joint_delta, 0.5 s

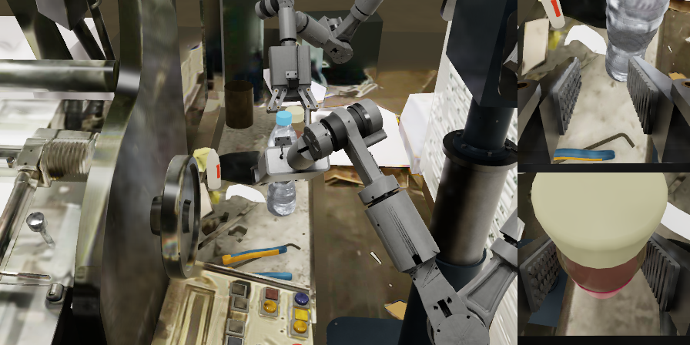R joints -63 86 86 -108 67 102 -47, 360 -64 113, -9 66 -75, 99 13 -1, 51. L joints 60 75 -82 -116 -67 84 20, 394 204 154, 17 -72 -67, -97 -23 0, 34. Camera 381 1021 699, 5 -84 -55, -100 -6 0

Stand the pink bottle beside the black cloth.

R483502493509491482477492 L500500500500500500500502
